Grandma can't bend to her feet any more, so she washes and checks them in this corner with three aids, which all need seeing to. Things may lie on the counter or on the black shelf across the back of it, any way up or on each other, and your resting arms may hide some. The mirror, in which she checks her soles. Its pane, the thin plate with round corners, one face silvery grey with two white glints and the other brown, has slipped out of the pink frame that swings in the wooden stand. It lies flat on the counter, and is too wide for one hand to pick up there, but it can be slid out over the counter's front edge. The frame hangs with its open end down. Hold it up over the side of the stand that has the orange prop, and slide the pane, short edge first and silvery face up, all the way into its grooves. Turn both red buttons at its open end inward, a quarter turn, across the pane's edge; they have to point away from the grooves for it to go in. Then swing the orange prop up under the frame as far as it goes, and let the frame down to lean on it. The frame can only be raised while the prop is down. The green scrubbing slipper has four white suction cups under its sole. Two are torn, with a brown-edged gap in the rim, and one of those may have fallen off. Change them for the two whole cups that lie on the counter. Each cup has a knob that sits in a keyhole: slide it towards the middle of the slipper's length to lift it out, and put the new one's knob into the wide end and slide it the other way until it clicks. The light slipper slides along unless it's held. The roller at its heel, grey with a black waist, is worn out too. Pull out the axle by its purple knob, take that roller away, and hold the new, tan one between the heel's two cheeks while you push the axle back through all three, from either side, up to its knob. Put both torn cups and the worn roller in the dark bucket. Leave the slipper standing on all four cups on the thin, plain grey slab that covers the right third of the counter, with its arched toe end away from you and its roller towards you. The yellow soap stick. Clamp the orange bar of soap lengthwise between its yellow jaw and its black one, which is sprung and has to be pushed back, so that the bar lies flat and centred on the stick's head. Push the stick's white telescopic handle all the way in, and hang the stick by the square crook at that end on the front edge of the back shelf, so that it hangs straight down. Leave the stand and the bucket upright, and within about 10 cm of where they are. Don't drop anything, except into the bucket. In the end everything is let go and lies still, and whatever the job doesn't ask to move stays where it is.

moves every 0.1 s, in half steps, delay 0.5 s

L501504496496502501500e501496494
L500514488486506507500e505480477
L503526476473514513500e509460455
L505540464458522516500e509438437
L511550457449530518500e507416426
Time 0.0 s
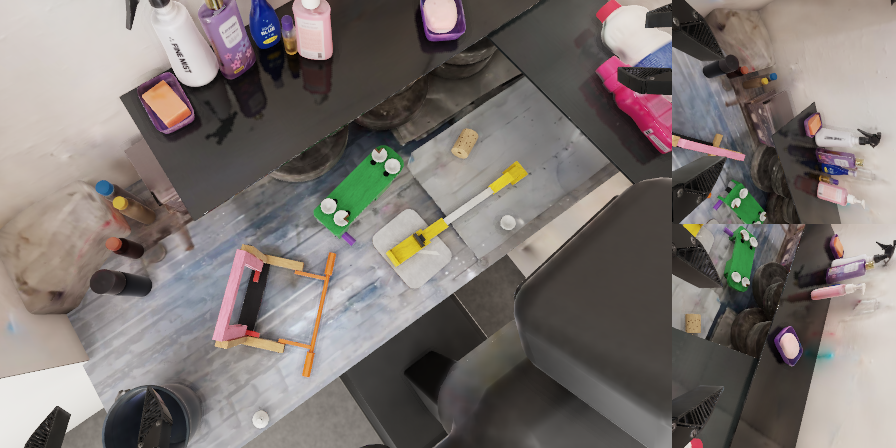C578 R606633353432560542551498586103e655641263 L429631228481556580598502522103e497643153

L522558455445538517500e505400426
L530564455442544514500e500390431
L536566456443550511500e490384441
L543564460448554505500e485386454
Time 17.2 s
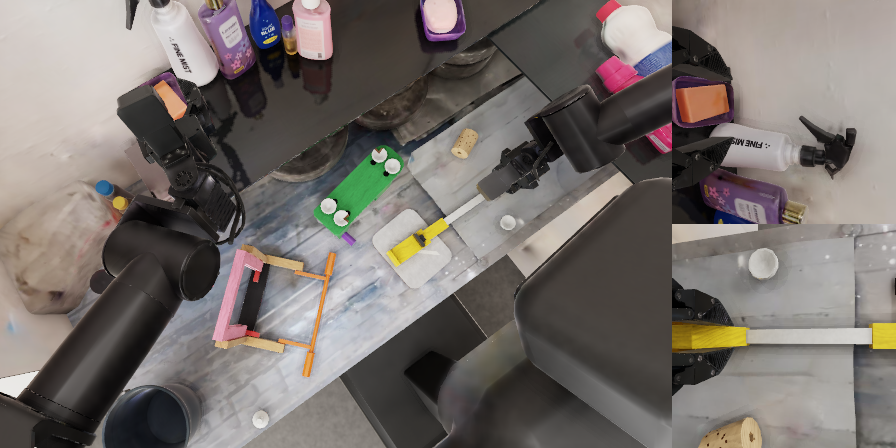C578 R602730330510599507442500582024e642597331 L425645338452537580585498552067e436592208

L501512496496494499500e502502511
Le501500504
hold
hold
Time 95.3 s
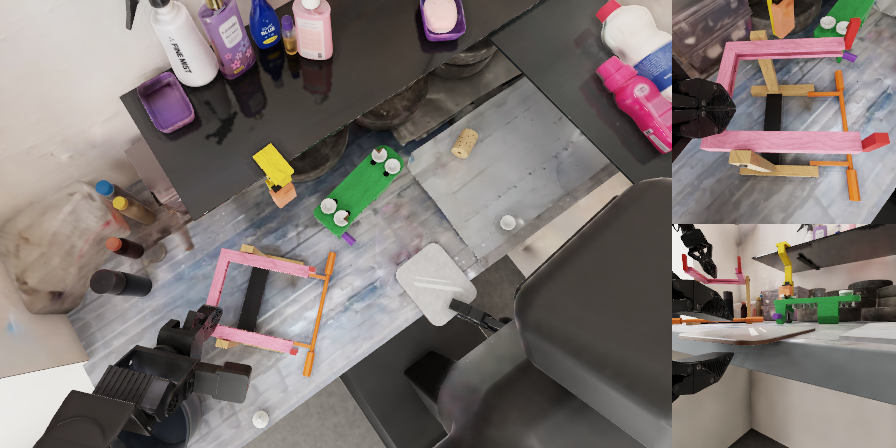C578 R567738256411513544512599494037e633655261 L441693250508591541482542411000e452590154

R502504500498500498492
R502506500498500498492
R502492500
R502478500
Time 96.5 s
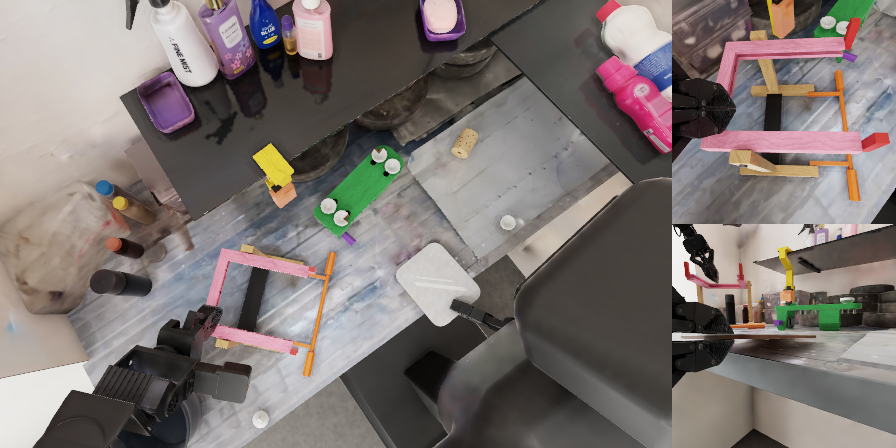C578 R568731255411515543513599494005e639652266 L441693250508591541482542411000e452590154

hold
hold
R490496500500500502495e496502501
R464490499499494506495e485508513
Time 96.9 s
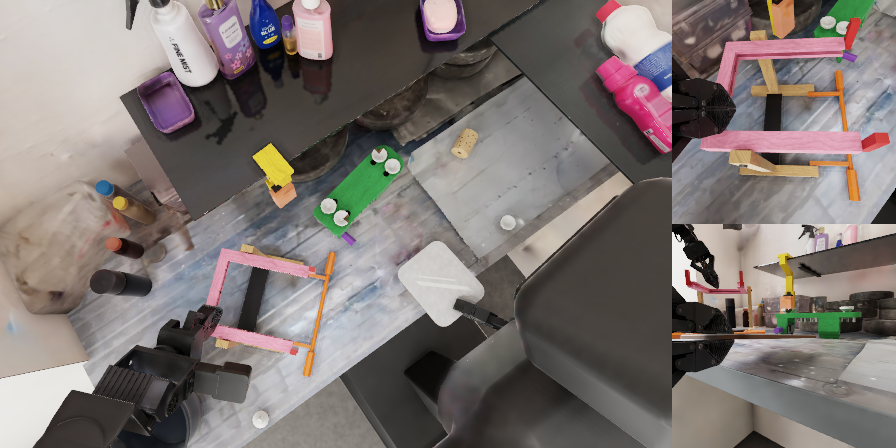C578 R568726255411514542513599494005e642651269 L441693250508591541482542411000e452590154

R427480497498488512495e473514529
R395464496496480518495e460516547
R377450493496474520495e450516563
R372440488496468520495e441512578
R376430478498462518495e435506585
R391426473503460515495e432498590
R412428469506460511495e432488590
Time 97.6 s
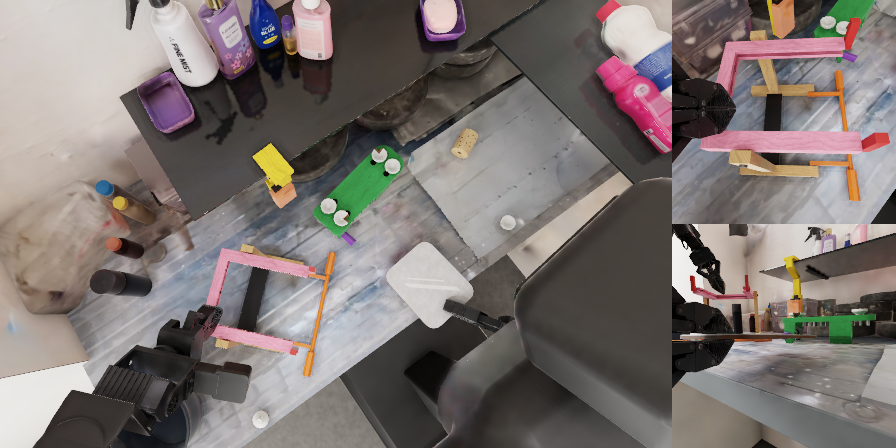C578 R556723254407509535507599492005e637652274 L441693250508591541482542411000e452590154

R433434470507460508495e435480588
R453444472509462506495e442472584
R472456478510466502495e448468575
R485468483510472500495e456468562
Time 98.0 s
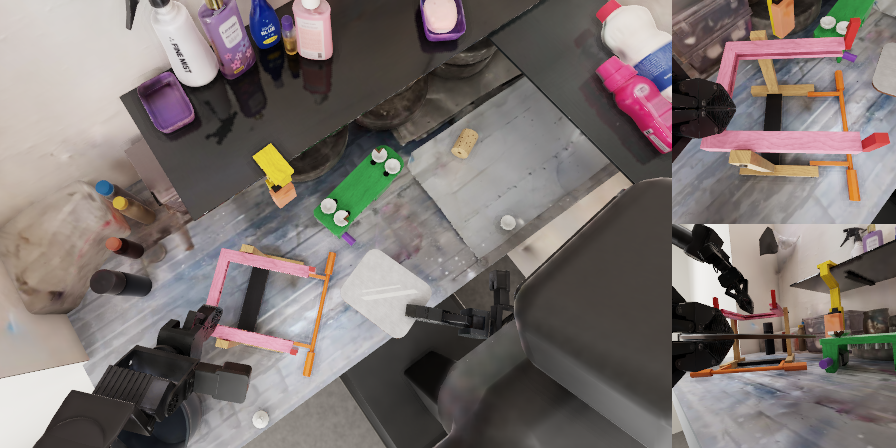C578 R535712250401501514499600491005e628654287 L441693250508591541482542411000e452590154

R492476488508478500495e468472546
R495486493506486499495e480482528
R496492497502494500495e491492512
hold
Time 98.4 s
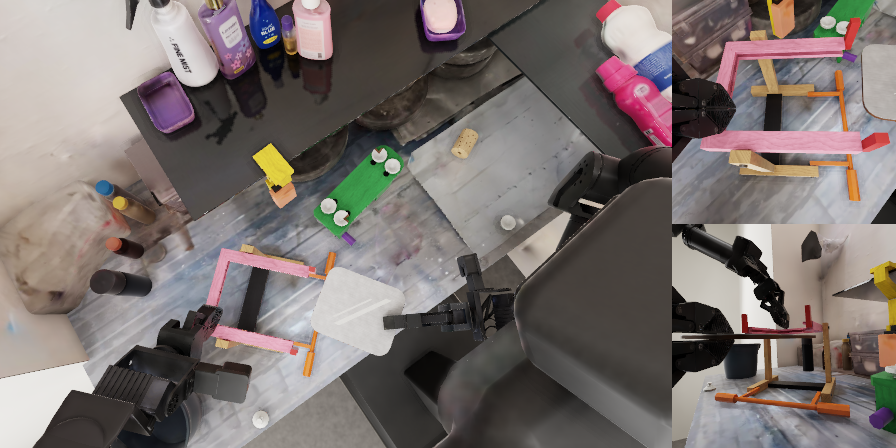C578 R523701244401497487498600495005e616650303 L441693250508591541482542411000e452590154

hold
hold
hold
hold
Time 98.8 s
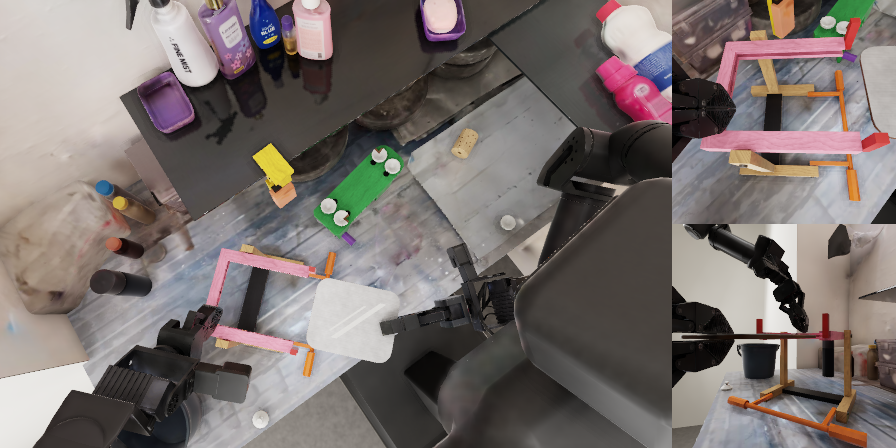C578 R522697242403499475498600500005e611646311 L441693250508591541482542411000e452590154

hold
hold
R494500501e496500499
R479498504e490502500
R474498505e488502500
R485498505e492502498
R496502501
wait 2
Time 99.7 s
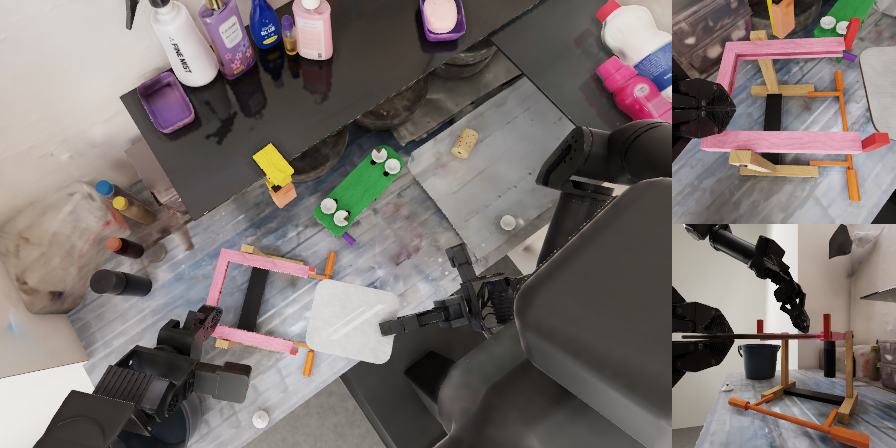C578 R521697242403498474498600500005e610646312 L441693250508591541482542411000e452590154

hold
R495502503
R489502504
R485500503
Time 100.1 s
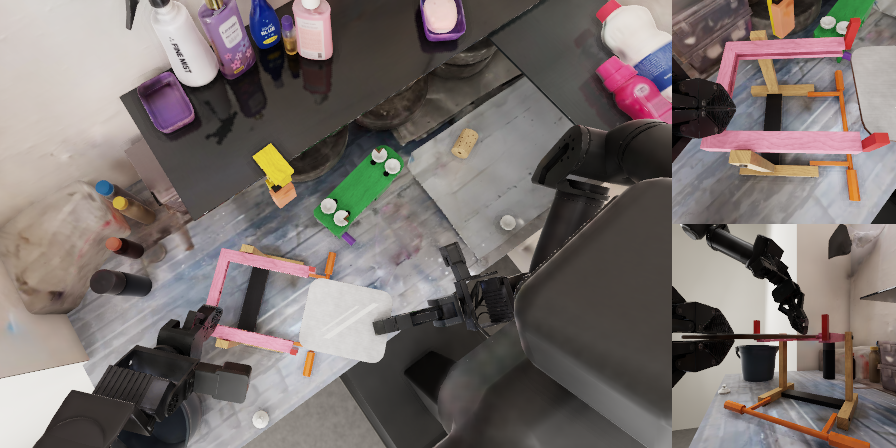C578 R518696242403498474498600500005e609646312 L441693250508591541482542411000e452590154

R485500503
R487500503
R489500504
R491500502
R491500502
R491500502
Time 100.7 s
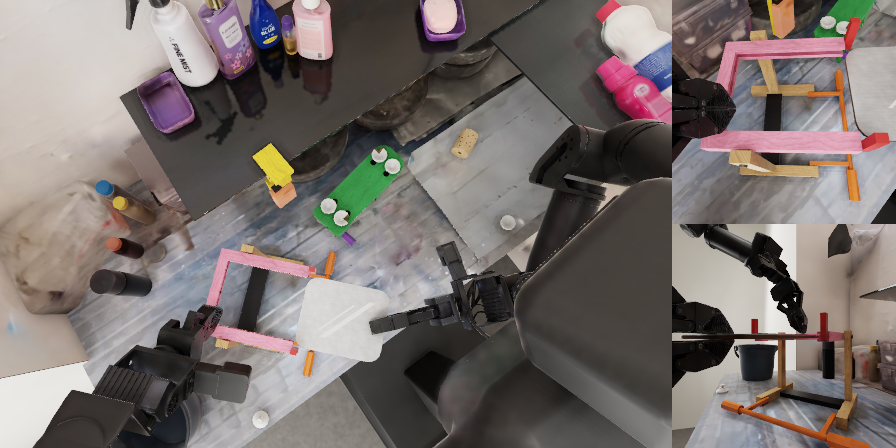C578 R516697242403498474498600500005e608646312 L441693250508591541482542411000e452590154

R493498503
R493500503
R494500501
R496500501
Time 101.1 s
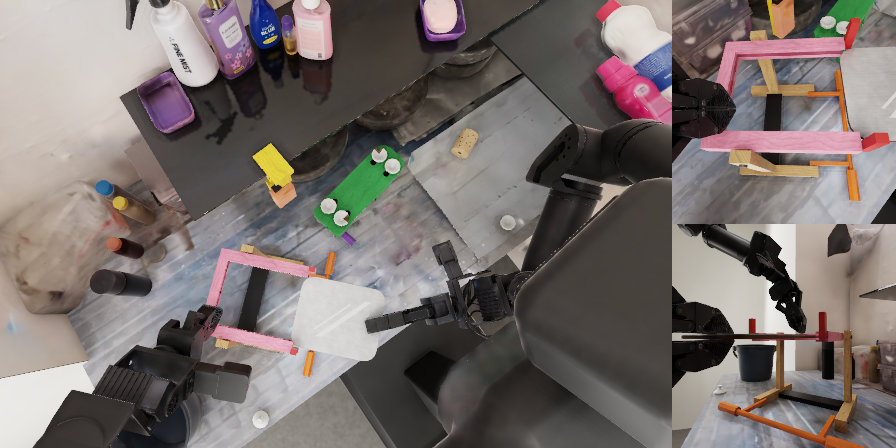C578 R514697243403498474498600500005e607646312 L441693250508591541482542411000e452590154

R496500501
R495500503
R493500503
R493500503
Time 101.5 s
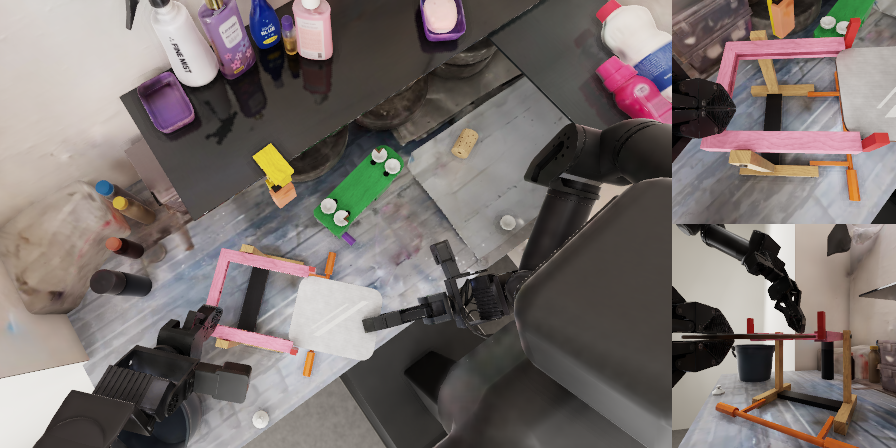C578 R513697243403498474498600500005e606646312 L441693250508591541482542411000e452590154

R494500501
R496500501
R496500501
R494500501
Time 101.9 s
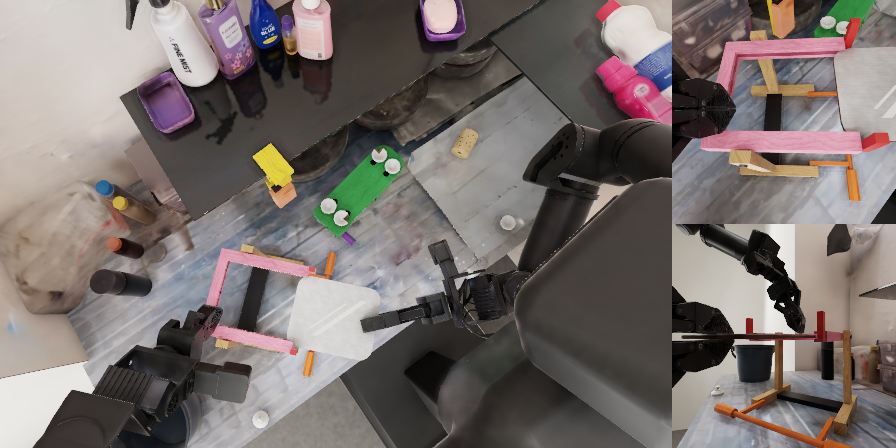C578 R512697243403498474498600500005e605646312 L441693250508591541482542411000e452590154

R494498501
R496498501
hold
hold
